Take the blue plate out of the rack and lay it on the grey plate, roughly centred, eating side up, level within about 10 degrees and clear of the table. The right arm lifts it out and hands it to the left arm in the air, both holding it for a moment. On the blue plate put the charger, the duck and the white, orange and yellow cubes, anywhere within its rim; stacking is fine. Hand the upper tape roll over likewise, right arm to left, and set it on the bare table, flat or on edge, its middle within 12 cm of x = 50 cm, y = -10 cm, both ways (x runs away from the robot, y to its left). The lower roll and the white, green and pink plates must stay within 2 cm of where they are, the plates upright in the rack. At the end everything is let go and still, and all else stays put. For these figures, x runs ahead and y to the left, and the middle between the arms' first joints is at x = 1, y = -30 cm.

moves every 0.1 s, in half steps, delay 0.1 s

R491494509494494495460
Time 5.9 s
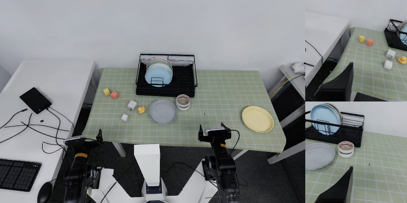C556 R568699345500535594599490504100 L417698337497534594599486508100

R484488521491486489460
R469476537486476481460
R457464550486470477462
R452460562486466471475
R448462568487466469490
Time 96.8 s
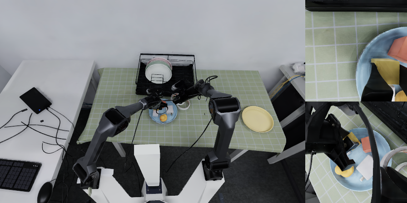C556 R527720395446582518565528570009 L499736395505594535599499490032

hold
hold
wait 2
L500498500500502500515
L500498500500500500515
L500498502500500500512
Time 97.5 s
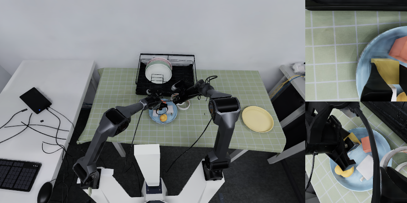C556 R527720395446582518565528570009 L499737395504594535599499490038

hold
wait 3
L498486498
L498474496
L497454492
L495436488
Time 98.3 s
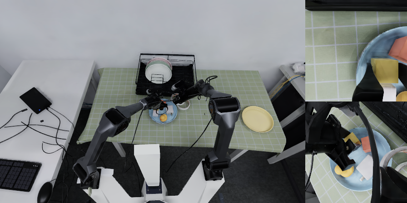C556 R527721395446582517565528570009 L499736395504594535599499490045

R490496501494506503492 L492426481504504498500
R478490500487512507492 L488424477508510499500
R462482501477520512492 L480440474512520497500
R452478502471524515492 L476452478518528498500
R448474503466528517492 L473462482522534496500
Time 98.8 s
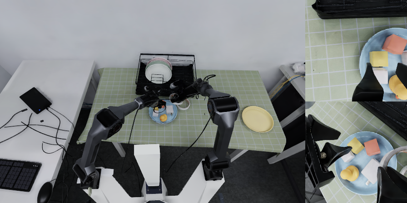C556 R523719395443581515569536563009 L497723391507592538599499483045

R446474503466530517492 L471466485527534494500
R446474503464530517492 L471468487527534492500
R446474503464530517492 L471470489527534492500
R446472503464530517492 L473470490527534494500
R444472503464530517492 L473470490527534494500
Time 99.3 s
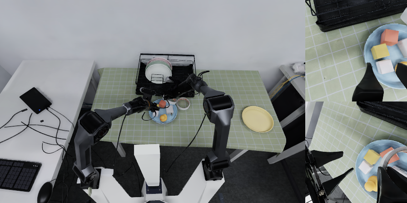C556 R512714396437577508574556537009 L491719387521585549592500461045

R442472503464530517492 L473470488527534492500
R441472505462530519492 L473472488527534492500
R441472505462530519492 L475472486527534490500
R441472505462532519492 L477472486527534490500
R441472505462530519492 L479474486529534492500
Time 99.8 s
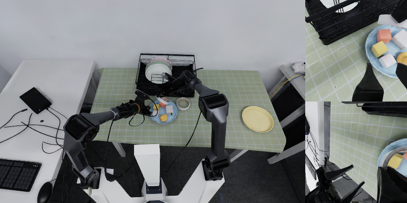C556 R501709397431572503572569506009 L484715384537575555580504441045

R441472505462530519492 L481474486529532492500
R443474505462530519492 L485474487531532493500
R443474505462530517492 L487474489529528490500
R443474505462528517492 L491474491529530490500
R447474505464526517492 L495476492527528492500
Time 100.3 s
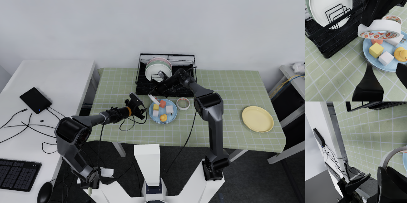C556 R489705398424565501563573474009 L480712381553563557566513426045

R460478503473520514492 L499480492523522494500
R466482503477516512492 L501484494519516494500
R472482504481514510492 L500486496514514495500
R474484504483512511492 L498490498512512495500
R476484504485512509492 L498494496508510497500
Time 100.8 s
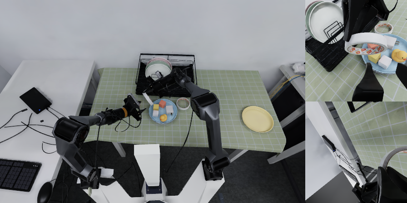C556 R482702399420560500553571454009 L480708380563552557555522419045

R482486502489508507492 L498500496506508499500
R482488502489508507492 L498500496506506499500
R482486502489508507492 L498502496506508499500
R480486502487510509492 L498500496506508497500
R484488503491508507492 L498502496504506496500
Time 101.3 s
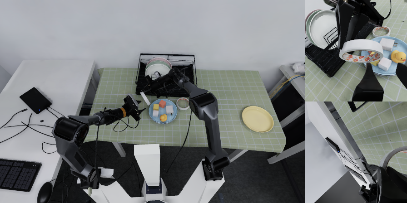C556 R478701400418558499549568445009 L480707380567549556551526418045

R490490503495506506492 L498502496
R494490503498504504492 L498504496
R496490504 L498504498
R495492506 L498506498
R496492504 L498504498
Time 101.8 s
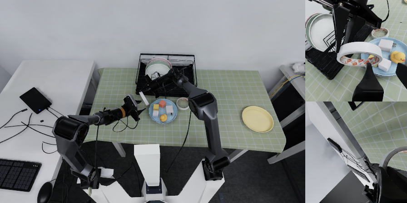C556 R477700399418557499546567442009 L480707380569547556549527417045

R498494504
R498496502
R500496502
hold
hold
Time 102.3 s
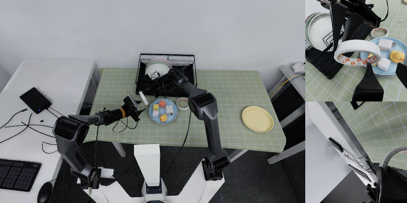C556 R477699400417555500545567442009 L480707379569547555549526417045

L507506509500500500491
L513510515500502500491
L516510519500502500495
L514500519
L517498516
L517498514
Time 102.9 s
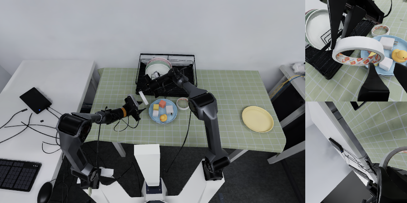C556 R477699400417555500545567442009 L481710382569548554548525416037

L519500514
L517500516
L517500516
L513496511
L509494509
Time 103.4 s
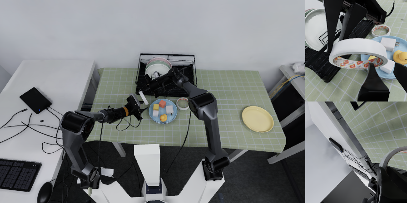C556 R477699400417555500545567442009 L483712383569548554548526416037

L505494506
L505494506
L505492506
L505492506
L504494504
L502496502
hold
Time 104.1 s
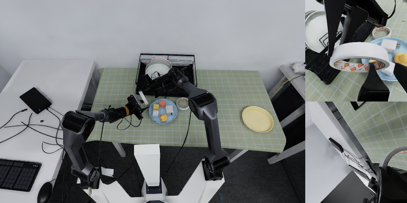C556 R477699400417555500545568442009 L484711384569547554548526416037

hold
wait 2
L500500500500502500464
L500500500500502500464
L500500500500500500479
L500502498500502500491
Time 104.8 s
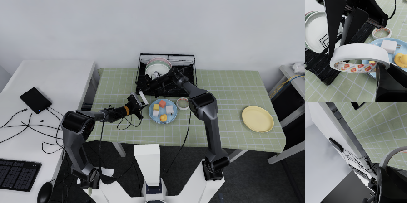C556 R477699400417555500545568442009 L484711384570547554548526416010

L498502500500502500492
L498502500500502500492
hold
hold
hold
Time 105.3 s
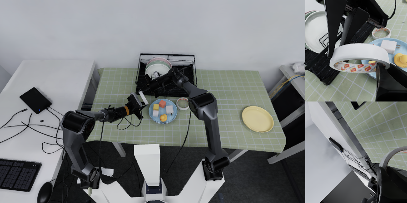C556 R477699400417555500545568442009 L484711384570547554548525416010

hold
R498500500500500500528
R498500500500500500528
R500502502500500500520
hold
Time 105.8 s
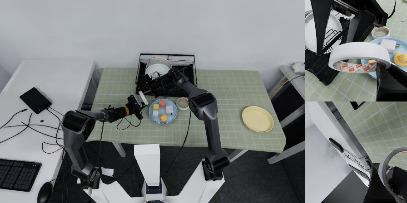C556 R476699400417555500545567441034 L484712384570547553547525416009

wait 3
R514492501
R530482501
R548468504502502498500 L494502503503498510492
R564458508504504498500 L486508505504498520492
R571454514506508497500 L473516510505498535492
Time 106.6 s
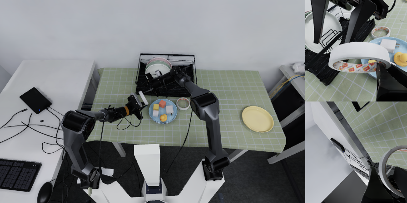C556 R480696401416555502544568441035 L484712384569548554547527416009

R571454518508512497500 L467518511506498543492
R567458520508514495500 L465520509508500549492
R563460520508516495500 L463522509507500553492
R555468519508516495500 L461522509507502555492
R547476516506514497500 L459520508507502555492
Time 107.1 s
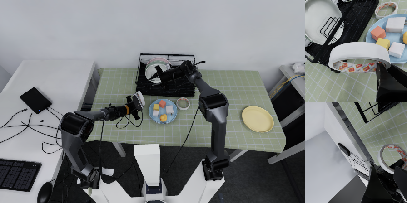C556 R492685405417555513539572443035 L478717386553564556536542417009

R531488511504508496500 L459518508505502555492
R520500506500506496500 L459518508505502555492
R512506501 L457516510503502554492
R508506501 L457516510501504554492
R508506499 L455518510499504554492
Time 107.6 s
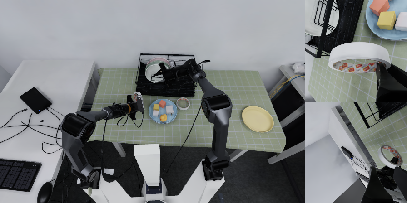C556 R496682407418555518537574443035 L470720388529577557516555418009

R508506499 L455524508495506556492
R506504499 L453526506491504553493
R504502500 L453524506489504553493
L451522506487504553493
L451520504485504553492
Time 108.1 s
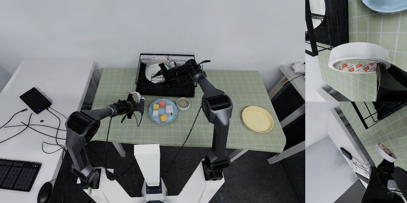C556 R497683406419556518538573443035 L463724390504584554490554417009

L451520504483504553493
L452520502481504553493
L454520502479504552492
L452518502479504552493
L452520500479504552493
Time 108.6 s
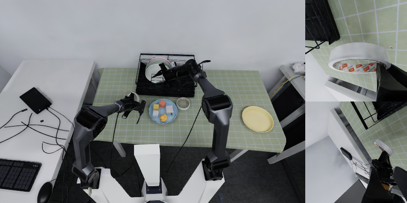C556 R497683407419556518538573443035 L454727393476586546467537413009

L452520500477506552493
L452522500477506552492
L452522502477508552493
L458526502482506547493
L466528501485504539493
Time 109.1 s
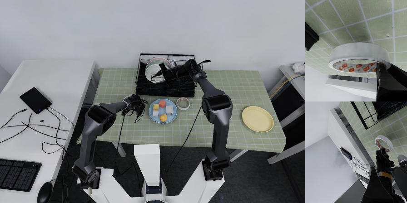C556 R497683407419556518538573443035 L448733394455581536456515412009

L472524500489502531493
L476518498492502525493
L482506496494500518493
L486504497497500512493
L488506497499498510493
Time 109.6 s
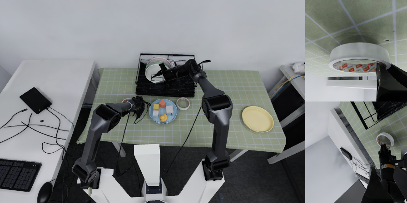C556 R497683407419556518538573443035 L445738395445577533452504412009

L488510497499498510493
L490512497499498508493
L492512497499498508493
L494506497501498506493
L494500499
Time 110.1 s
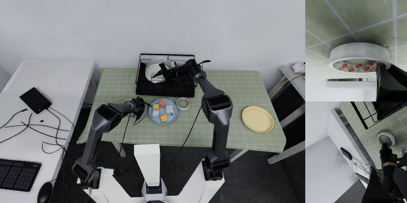C556 R497683407419556518538573443035 L444741394444576532452501412009

L494498497
L494498497
L494498497
L494498497
L494498497
L494498497
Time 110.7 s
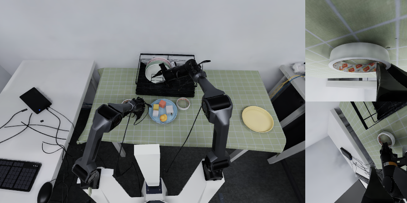C556 R497683407419556518538573443035 L444741395443575533452502412009

L494498495
L494498495
L496498498
hold
hold
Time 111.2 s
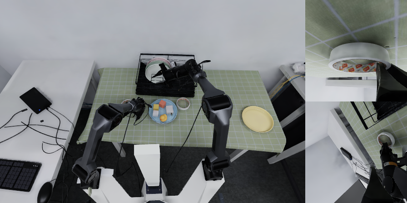C556 R497683407419556518538573443035 L444741394442575532453501412009

hold
hold
L500500500500502500523
L500500500500502500523
L500500500500500500516
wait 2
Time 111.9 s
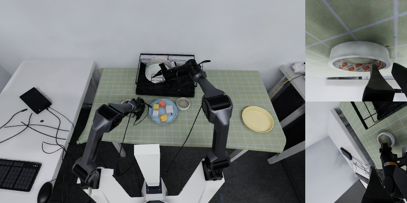C556 R497683407419556518538573443035 L443741394442574533452501412030

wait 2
L504486498
L506470499
L510446495
L512428495
L517420493
L517418493
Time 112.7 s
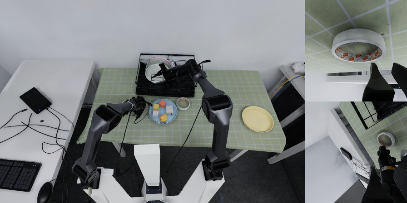C556 R497683407419556518538573443035 L445734394441574533453501412030

L515430493
L513438493
L508462495
L504478496
L504490500
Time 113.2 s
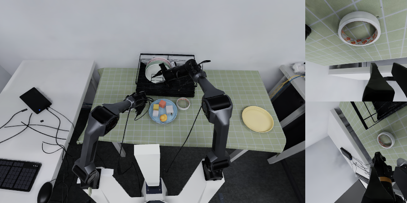C556 R497683407419556518538573443035 L447722393441574533453501412030

L504492500
L504492500
L504492500
L502492502
L502494502
hold
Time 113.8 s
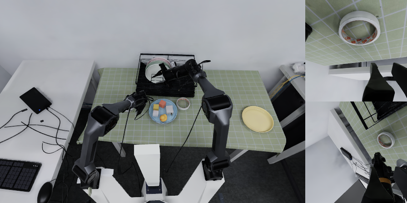C556 R497683407419556518538573443035 L447721393441574533453501412030

hold
hold
hold
hold
hold
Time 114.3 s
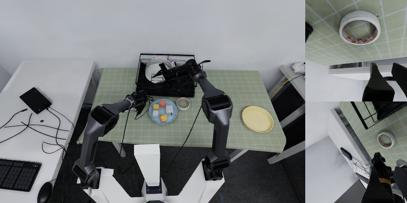C556 R497683407419556518538573443035 L447721393442574533453501412030

hold
hold
hold
hold
hold
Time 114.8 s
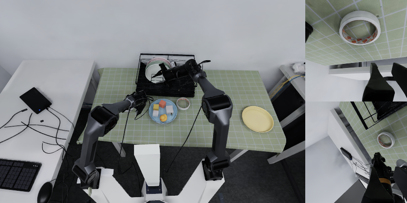C556 R497683407419556518538573443035 L447721393442574533453501412030

hold
hold
hold
hold
hold
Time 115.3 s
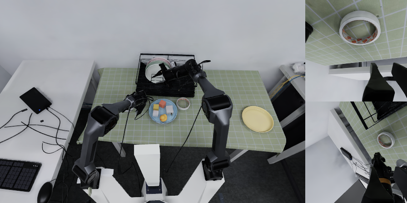C556 R497683407419556518538573443035 L447721393442574533453501412030

done
